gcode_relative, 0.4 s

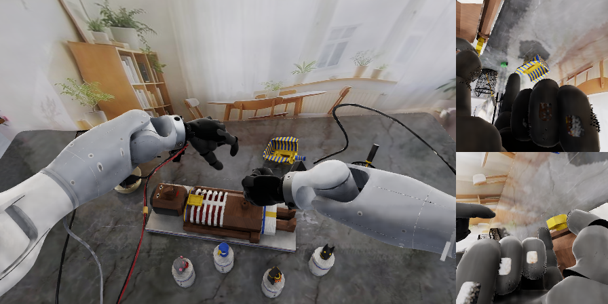R 512 -98 102, 60 -13 -79, -16 -99 3, 33, tips -18 -129 217, -4 -164 201, -6 -114 116, 1 -118 100, 4 -112 83. L 561 -2 151, -39 -42 -82, 81 -58 -8, 43, tips -24 141 199, -14 189 192, -14 134 98, -5 130 90, 3 129 80. Camera 93 -19 711, 66 1 -75, -1 -100 -2

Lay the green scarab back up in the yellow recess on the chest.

T1 G91 G1 X2.7 Y-6.8 Z41.5 A3.0 B1.4 C-4.4 S36.3
T1 M100 (index) -0.5 -0.9 0.5
T2 G91 G1 X0.0 Y0.0 Z0.0 A0.0 B0.0 C0.0 S42.3
